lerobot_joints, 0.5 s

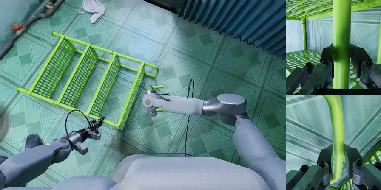R joints -15 81 -68 75 -62 12 -64, 399 62 63, 26 2 -97, -10 99 0, 17. L joints 95 -1 12 -101 26 -7 -27, 254 341 174, 55 -49 -68, -66 24 -71, 22. Camera 159 103 1103, 26 0 -97, -1 -100 0
{"right_j1.pos": -15.2, "right_j2.pos": 80.7, "right_j3.pos": -68.0, "right_j4.pos": 75.0, "right_j5.pos": -62.0, "right_j6.pos": 11.7, "right_j7.pos": -63.8, "right_grip.pos": 17, "left_j1.pos": 95.5, "left_j2.pos": -0.5, "left_j3.pos": 11.6, "left_j4.pos": -101.1, "left_j5.pos": 26.5, "left_j6.pos": -7.4, "left_j7.pos": -26.8, "left_grip.pos": 22}

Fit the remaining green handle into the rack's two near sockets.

{"right_j1.pos": -14.8, "right_j2.pos": 79.9, "right_j3.pos": -66.7, "right_j4.pos": 77.2, "right_j5.pos": -61.9, "right_j6.pos": 12.2, "right_j7.pos": -65.6, "right_grip.pos": 0, "left_j1.pos": 95.5, "left_j2.pos": -0.5, "left_j3.pos": 11.7, "left_j4.pos": -101.1, "left_j5.pos": 26.5, "left_j6.pos": -7.4, "left_j7.pos": -26.8, "left_grip.pos": 0}
